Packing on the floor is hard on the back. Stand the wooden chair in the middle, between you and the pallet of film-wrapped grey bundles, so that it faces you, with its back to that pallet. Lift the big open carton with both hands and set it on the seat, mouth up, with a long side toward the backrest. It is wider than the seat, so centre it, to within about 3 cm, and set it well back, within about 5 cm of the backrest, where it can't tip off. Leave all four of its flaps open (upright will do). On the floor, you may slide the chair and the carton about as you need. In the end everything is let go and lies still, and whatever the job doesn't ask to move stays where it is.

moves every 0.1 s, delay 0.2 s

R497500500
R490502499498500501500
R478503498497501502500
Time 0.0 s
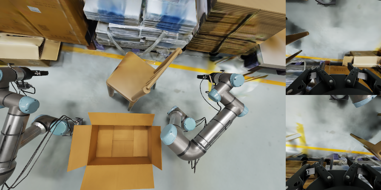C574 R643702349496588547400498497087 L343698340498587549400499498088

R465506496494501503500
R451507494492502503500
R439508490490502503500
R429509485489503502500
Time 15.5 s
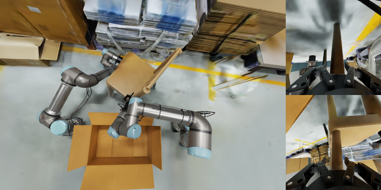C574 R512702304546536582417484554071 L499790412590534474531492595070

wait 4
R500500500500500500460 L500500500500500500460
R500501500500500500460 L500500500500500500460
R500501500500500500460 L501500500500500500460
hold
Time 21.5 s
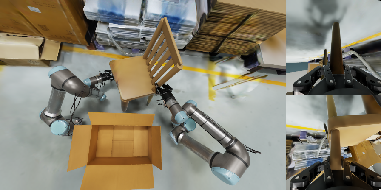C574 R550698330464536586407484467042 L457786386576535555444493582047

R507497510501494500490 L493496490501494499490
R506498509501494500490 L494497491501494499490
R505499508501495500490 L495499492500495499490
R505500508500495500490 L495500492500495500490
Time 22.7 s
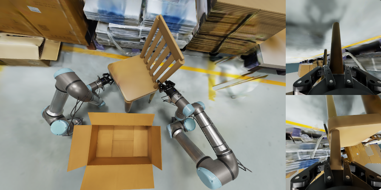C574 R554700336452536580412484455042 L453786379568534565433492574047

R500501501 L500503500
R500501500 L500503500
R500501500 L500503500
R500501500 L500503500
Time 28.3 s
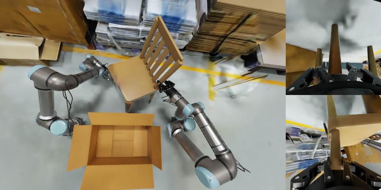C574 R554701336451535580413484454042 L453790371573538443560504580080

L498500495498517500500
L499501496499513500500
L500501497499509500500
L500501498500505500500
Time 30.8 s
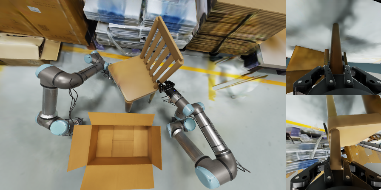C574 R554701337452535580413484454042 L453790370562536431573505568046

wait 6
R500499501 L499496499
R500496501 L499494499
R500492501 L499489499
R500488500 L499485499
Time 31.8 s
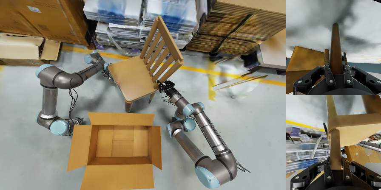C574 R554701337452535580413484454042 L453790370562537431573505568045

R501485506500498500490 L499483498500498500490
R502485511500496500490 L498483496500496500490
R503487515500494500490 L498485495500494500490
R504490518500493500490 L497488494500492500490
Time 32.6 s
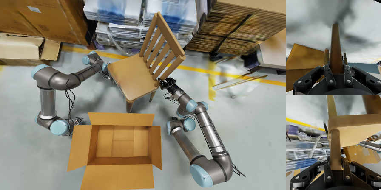C574 R555698342447536577416484449042 L452786368566537435568506573045

R504498519501492500490 L497495493500492499490
R503498519501492500490 L498495493500492500490
R503498520500492500490 L498495493501492500490
R503498522500491500490 L498495492501491500490
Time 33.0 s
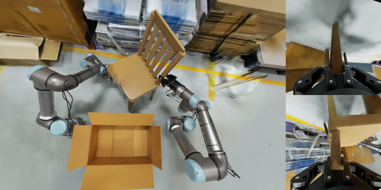C574 R556697347441536572420484442042 L451786365571537440562506578045

R503498523500491500490 L499495492500491500490
R503498523500491501490 L499495491500491499490
R502498519500492501490 L499495493500492499490
R502497519500492501490 L499495493500492499490
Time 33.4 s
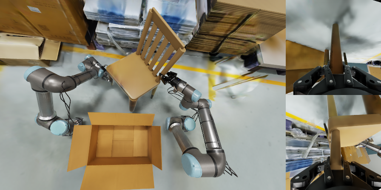C574 R556698352437536568424484437042 L451786364575537445558506582045

R501497520500492500490 L500495493501492499490
R501497521501491500490 L500496492501491499490
R501498523501491500490 L500496492501491499490
R501498524501491500490 L500496491500491499490
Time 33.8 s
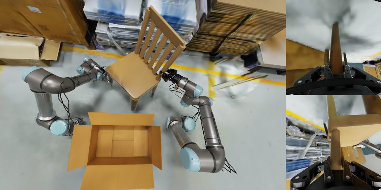C574 R557697358431536563429484432042 L451786361579537451551505586045

R501498520501492500490 L500496492500492499490
R501498520500492500490 L501495492500492499490
R501497520500492500490 L501495492500492499490
R500497522500492500490 L502495491500492500490
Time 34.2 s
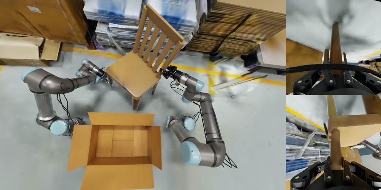C574 R557698363427536558434484427042 L451786360582537456545505589045

R500497523500491501490 L502496491500491500490
R500498524500491501490 L502496490500491500490
R500498520501492501490 L502497492500493499490
R499498520501492501490 L502498492500493499490
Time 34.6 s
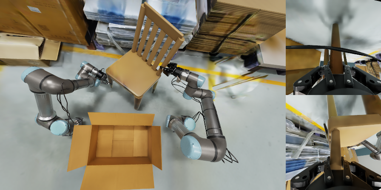C574 R557697368424536554438484423042 L451785358585537462539505592045

R498498520501492500490 L502498492501492499490
R498498521501492500490 L503498491501492499490
R498498523500491500490 L503498490501491500490
R498498524500491500490 L504498490500491500490
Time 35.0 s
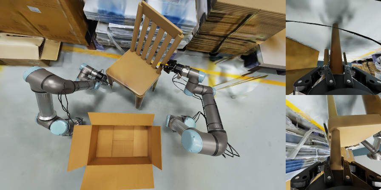C574 R557697372420536549443484419043 L452785356587537467533505594045

R499499520500492500490 L503497492500493500490
R498498520500492500490 L504497492500493499490
R498498520500492500490 L504498492500492499490
R497498521500492500490 L505498491500492499490
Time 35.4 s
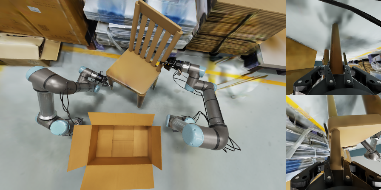C574 R556697378417536542450484415043 L453785354589537474526505596045

R497498523500491501490 L505498491500491499490
R496498523501491501490 L505498491500491500490
R497498519501492501490 L504498493500492500490
R496498519501492501490 L504498493501492500490
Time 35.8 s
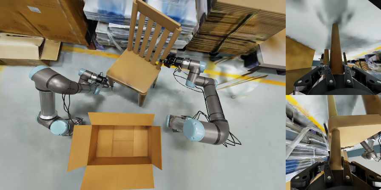C574 R556698383414536537455484412042 L454785352591537480520505598045

R495498520501492500490 L505498493500492500490
R495498521500491500490 L506499492500492500490
R495498523500491500490 L507499492500491500490
R494498523500491500490 L507499491500491500490
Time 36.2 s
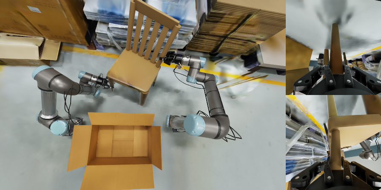C574 R555698388412536531462484409043 L456785350592537487512505599045

R495497518500492500490 L505499493500493500490
R494497519500492500490 L506499493500492499490
R494497519501492501490 L506499493501492499490
R494497521501491501490 L507499493501491499490
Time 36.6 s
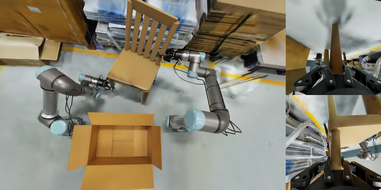C574 R554698393410536525468484407043 L458785348593537493506505600045

R493497522501491501490 L508498493501491500490
R493497523501491501490 L508498493500491500490
R494497518500493500490 L507498494500493500490
R494498518500492500490 L507498494500493500490
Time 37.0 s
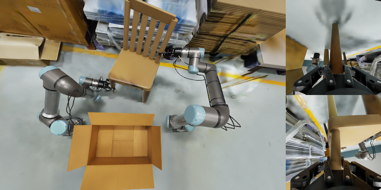C574 R552698398408536518475484405043 L460785347593537500498505600045

R493498519500492500490 L508499494500492500490
R493498519500492500490 L508499494500492500490
R493498520501492500490 L509499494500492500490
R493498519501492501490 L508499494500492500490
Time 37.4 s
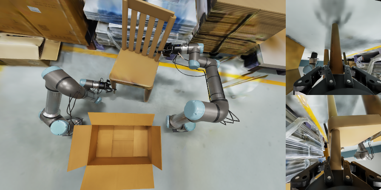C574 R551698402408536513480484403043 L461785345593537505493505600045

R493498518501492501490 L508499495500492499490
R494498513501494501490 L506499496500494499490
R494498512500495501490 L505500497500495499490
R495499511500495500490 L505500497500495500490
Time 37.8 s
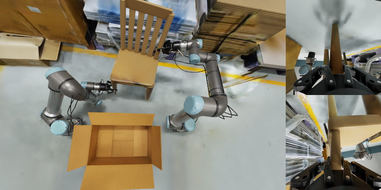C574 R549698407407536506487484402043 L464785344592537511486505599045

R495500511500496500490 L505501497501495500490
R495500511500496500490 L505502497501495500490
R495501510500496500490 L504502498501496500490
R496501509501496500490 L504502498500496500490
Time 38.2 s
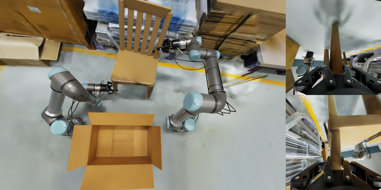C574 R548698409407536503491484402043 L465786343592537515482505598045

R496500509501496500490 L503501498500496500490
R497500508501497500490 L503501498500497500490
R497500507501497500490 L503501498
R497499506 L502501499500498500490
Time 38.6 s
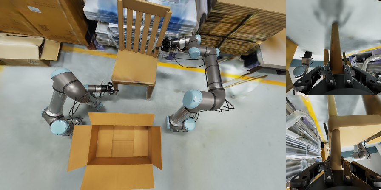C574 R547699411407536500493484402043 L466786343591537517480505598045

R498500504 L501502499
R498501503 L501502499
R499502502 L500503499
R499502502 L500503500
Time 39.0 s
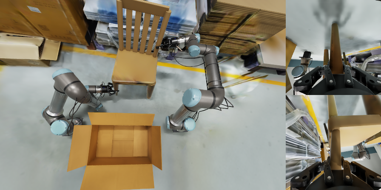C574 R547699412407536499495484401043 L467787343591537518478505598045

R499502501 L499503500
R499502501 L499503500
R500502501 L499503500
R500502501 L500503500
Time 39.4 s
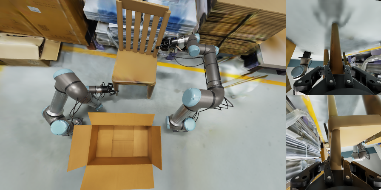C574 R547700412407536499495484401043 L467788342591537519478505597045

R500502501 L500503500
R500502501 L500503500
R500502501 L500503500
R500502501 L499503500
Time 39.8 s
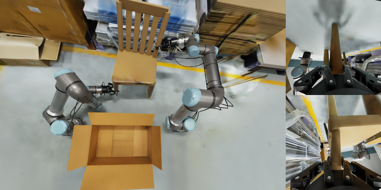C574 R547701412407536499495484401043 L467788342591537519478505597045

R500502501 L499503500
R500502501 L499503500
R500502501 L499503500
L499502500
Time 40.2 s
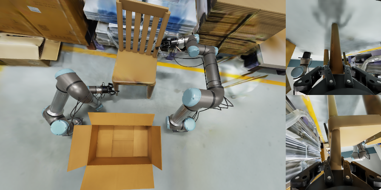C574 R547701412407536499495484401043 L467789343591537519478504597045

L499502500
hold
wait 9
R500500501500500500540 L499501500500499500540
R500500501500500500540 L499501500500499500540
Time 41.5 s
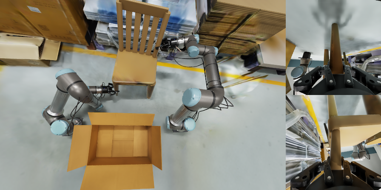C574 R547701412407536499495485401043 L467789343591537519478504597045

R500501501499500500540 L499501500500499500540
R499501501499500500540 L499501500500500500540
R504499501499500500540 L493498499500500500540
R509497500500500500525 L488495498500500500527
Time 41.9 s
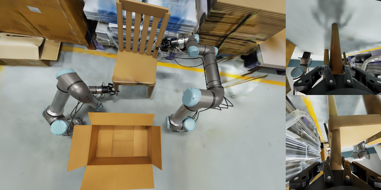C574 R547701412407536499495485401063 L467789342591537519478504597061

R513494500500500500509 L483492498500500500512
R516493500500500500505 L481489498
R518491499 L479487497
R518491499 L479487497
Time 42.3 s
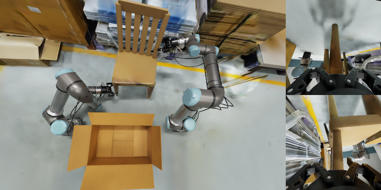C574 R549701412406535499495484401087 L464789342591537519478505597086

R517491499 L480488497
R517491497 L480487497
R516490495 L480487497
R517489493 L480486497
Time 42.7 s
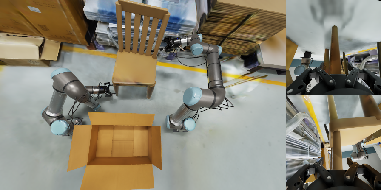C574 R553699412406535499495484401087 L459786341591537519478505597088

R517489492 L480485497
R517489491 L480485497
R516489491 L481485497
R515490492 L482486497
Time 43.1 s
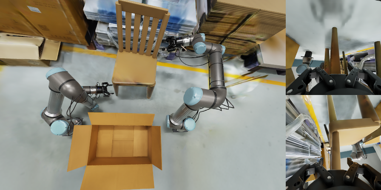C574 R557697411406535499495484401087 L455783340591537519478505597088

R512491493 L484489498
R510490492 L486487498
R508488490 L487484499
R507486488 L488481499
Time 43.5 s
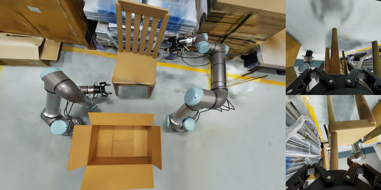C574 R561694409406535499495484401087 L450779339591537519478505597088

R507485487 L488479499
R506484486 L488478498
R506483486 L488478498
R505485488 L489480498
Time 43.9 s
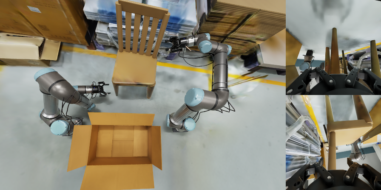C574 R562691406406535499495484401087 L448775338591537519478505597088

R504489491 L492485499
R503492494 L494490499
R502495496 L497494500
R501497498 L498497500
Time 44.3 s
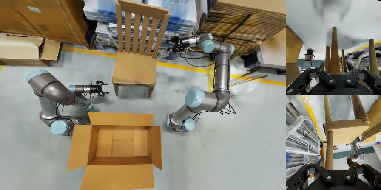C574 R563688404406535499495484401087 L446771338591537519478505597088

R500498499 L499498500
hold
hold
hold
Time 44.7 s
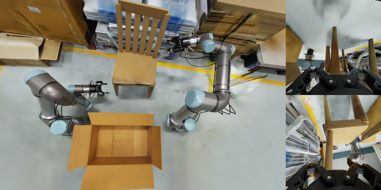C574 R564688404406535499495484401087 L445770338591537519478504597088

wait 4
R492500490500498499500
R470500461500492494500
R440500417500483487500
R415503365501473479500
R427503381501476482500
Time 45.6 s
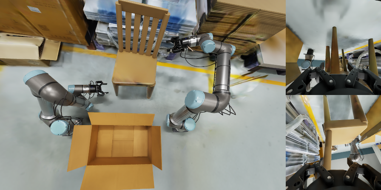C574 R557687395409540493501484401087 L445770338591537519478504597088

R448503409501482486500
R447507380502478481500
R462506407502483485500
R457512357505476477500
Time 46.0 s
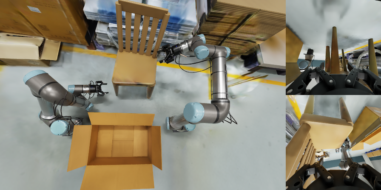C574 R543688370417551479515485402087 L445770338591537519478504597088

R469510385505481482500
R475517346509474475500
R486514381508480481500
R498521352512476475500
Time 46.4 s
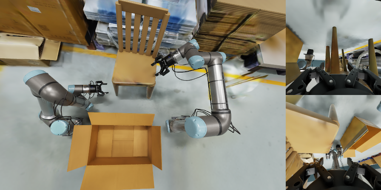C574 R534690335434567467532485407087 L445770338591537519478504597088

R504517388510482481500
R518523369515478477500
R518518403512484483500
R531522392516481481500
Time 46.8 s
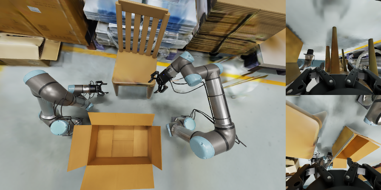C574 R535694308451580464545487411087 L445770338591537519478504597088

R540524395518482481500
R545524402519482482500
R541521423516486486500
R530515449512490491500
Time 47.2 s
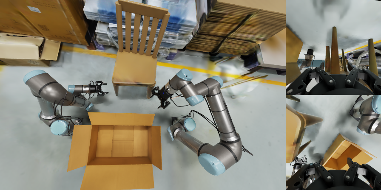C574 R543699282470590470556492418087 L445770338591537519478504597088

R519509471507494495500
R510505485504497497500
R505503493
R502502497
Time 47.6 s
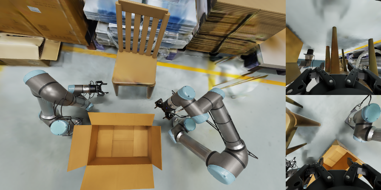C574 R550702270478595477562496422087 L445770338591537519478504597088

R501502499
hold
hold
hold
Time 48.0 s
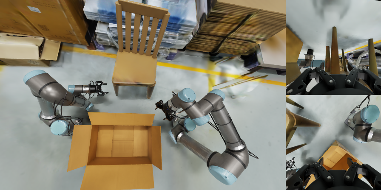C574 R551703269479595478563496422087 L445770338591537519478504597088

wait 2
R499501499
R497503494501497500500
R495506486502494499500
R492510476504490498500
R489514466506486497500
R487518456508483497500
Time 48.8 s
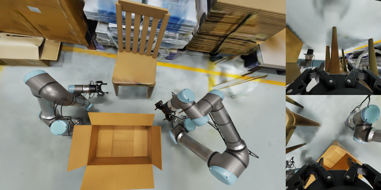C574 R550704267480596478565496424087 L445770338591537519478504597088

R486521447510480497500
R486524438511477497500
R487525430513475498500
R490526422514473500500
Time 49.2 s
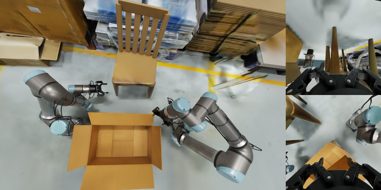C574 R547708256486597483575499434087 L445770338591537519478504597088

R493526416514472501500
R498526411514471503500
R503525409514472505500
R509523408513472507500
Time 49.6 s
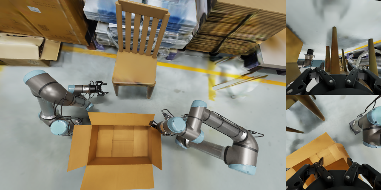C574 R546715235489599492590507456087 L445770338591537519478504597088

R514521410512474508500
R519519413510475509500
R522516419508477509500
R524514428507479509500
